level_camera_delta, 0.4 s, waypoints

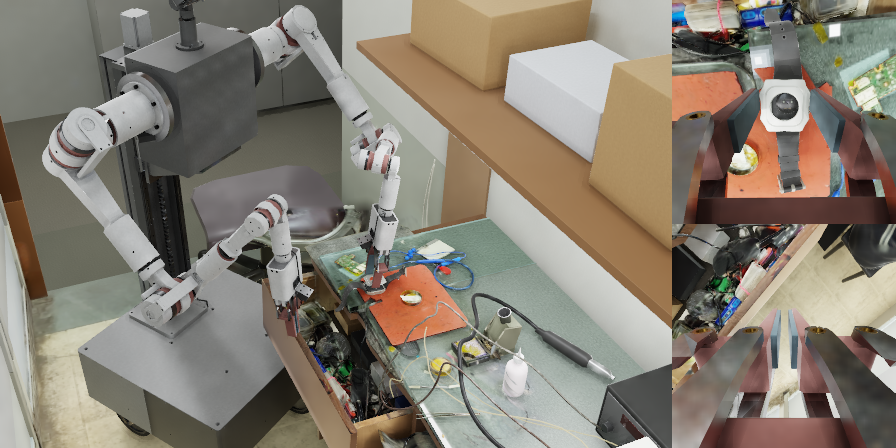R -95 1184 1322, 8 100 -3, -39 0 -92, 7. L 92 1240 1578, -13 99 -4, -27 1 96, 47. Camera 1292, 0 56 83, 100 0 0

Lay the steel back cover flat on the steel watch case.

R500500500500500500501 L500511502500500500489
